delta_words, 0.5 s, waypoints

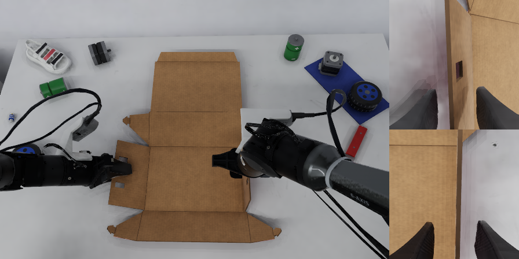R 90 644 277, -2 96 28, 100 2 -2, 28. L -169 678 283, 72 65 26, 67 -74 -1, 27. Camera 706, -2 87 49, 100 2 0

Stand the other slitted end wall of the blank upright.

R right 0 tipnear 1 close 28 L right 3 up 5 close 27
